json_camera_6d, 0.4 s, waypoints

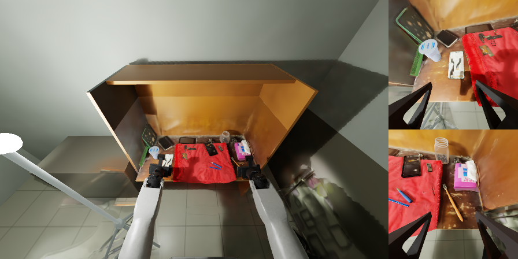R 344 254 821, 7 -6 100, 99 -11 -8, 89. L -213 245 821, -7 -8 99, 99 12 8, 89. Base. Camera 862, 0 -74 -67
{"right": {"position": [0.344, 0.254, 0.821], "rotation": [-0.118, -0.992, -0.052, 0.990, -0.113, -0.081], "gripper": 0.089}, "left": {"position": [-0.213, 0.245, 0.821], "rotation": [0.123, -0.990, -0.069, 0.990, 0.118, 0.077], "gripper": 0.089}, "base": [0.000, 0.000, 0.000]}

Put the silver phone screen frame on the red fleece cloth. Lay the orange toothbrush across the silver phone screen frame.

{"right": {"position": [0.339, 0.255, 0.823], "rotation": [-0.131, -0.990, -0.057, 0.990, -0.128, -0.057], "gripper": 0.050}, "left": {"position": [-0.212, 0.247, 0.824], "rotation": [0.120, -0.991, -0.063, 0.991, 0.116, 0.066], "gripper": 0.089}, "base": [0.000, 0.000, 0.000]}
